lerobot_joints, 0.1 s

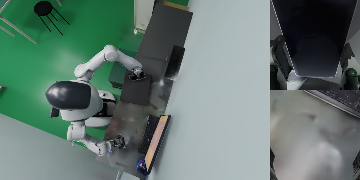R joints -107 -79 124 -134 -52 -29 62, 358 -343 190, 79 21 -57, 26 -96 1, 121. L joints -34 -59 75 -78 109 -16 36, 470 369 120, 6 1 -100, -29 96 -1, 77. Camera 447 -107 1373, -1 23 -97, 100 3 0
{"right_j1.pos": -107.4, "right_j2.pos": -78.9, "right_j3.pos": 124.0, "right_j4.pos": -133.8, "right_j5.pos": -52.0, "right_j6.pos": -29.0, "right_j7.pos": 62.3, "right_grip.pos": 100, "left_j1.pos": -33.5, "left_j2.pos": -59.3, "left_j3.pos": 75.0, "left_j4.pos": -78.2, "left_j5.pos": 109.5, "left_j6.pos": -15.6, "left_j7.pos": 35.8, "left_grip.pos": 63}

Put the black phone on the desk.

{"right_j1.pos": -107.4, "right_j2.pos": -78.9, "right_j3.pos": 124.0, "right_j4.pos": -133.8, "right_j5.pos": -52.0, "right_j6.pos": -29.0, "right_j7.pos": 62.3, "right_grip.pos": 100, "left_j1.pos": -33.4, "left_j2.pos": -57.7, "left_j3.pos": 77.8, "left_j4.pos": -75.4, "left_j5.pos": 114.9, "left_j6.pos": -8.5, "left_j7.pos": 37.7, "left_grip.pos": 29}
